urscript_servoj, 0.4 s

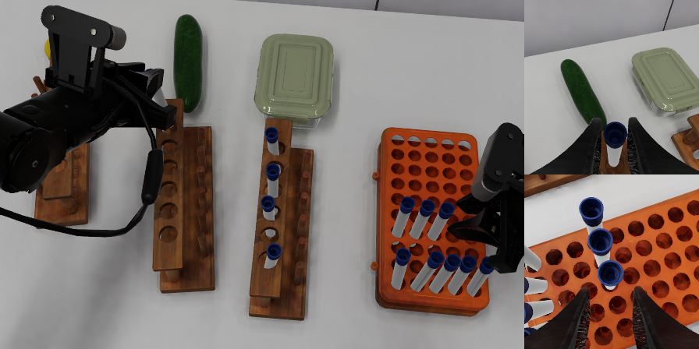R joints -12 101 -54 44 49 -106, 327 -226 107, 17 52 -84, 94 -34 -2, 24. L joints -22 93 -51 0 -8 -3, 427 143 193, 79 -31 -54, -33 -94 5, 15. Camera 11 -25 739, 49 5 -87, 9 -100 0
servoj([-0.2124, 1.7684, -0.9340, 0.7707, 0.8596, -1.8503]) # right
rq_move(193) # right
servoj([-0.3769, 1.6271, -0.8848, -0.0027, -0.1413, -0.0469]) # left
rq_move(217) # left

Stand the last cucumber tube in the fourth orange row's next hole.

servoj([-0.1618, 1.5987, -0.9935, 0.6659, 1.0476, -1.6855]) # right
rq_move(190) # right
servoj([-0.4629, 1.4038, -0.9620, -0.2113, 0.2119, 0.2111]) # left
rq_move(255) # left
